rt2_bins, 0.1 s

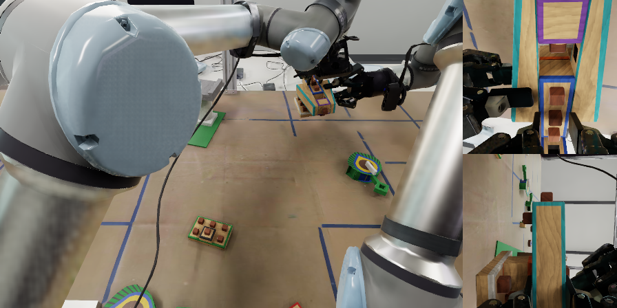R 618 -296 218, -10 98 -14, -4 14 99, 32. L 640 -258 245, 50 -11 -86, -4 99 -15, 31. Camera -67 -31 587, 74 2 -67, 2 -100 -1

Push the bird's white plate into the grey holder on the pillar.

0 128 128 128 128 128 128 254 128 128 128 128 127 128 254
